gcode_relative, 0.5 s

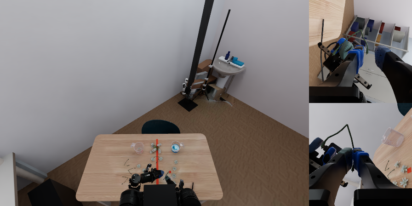R 173 -62 210, 85 50 15, 29 -21 -93, 3. L 185 -27 262, 24 -93 -29, 19 -24 95, 18. Camera -94 13 1249, 69 0 -72, -1 -100 -2

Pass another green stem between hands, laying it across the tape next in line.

T1 G91 G1 X-0.7 Y0.1 Z0.7 A0.1 B-0.1 C-0.2 S0.0
T2 G91 G1 X0.2 Y0.3 Z-0.2 A0.0 B0.0 C0.0 S17.7
